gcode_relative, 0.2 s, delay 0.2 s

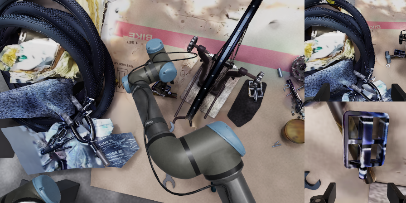R 668 -16 105, -29 -22 -93, 93 -30 -22, 73. L 375 434 752, 49 -1 -87, 0 -100 1, 87. Camera 381 -141 1217, 17 17 -97, 26 -96 -12

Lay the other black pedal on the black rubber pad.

T1 G91 G1 X0.5 Y0.1 Z-0.6 A0.0 B0.0 C0.0 S73.0
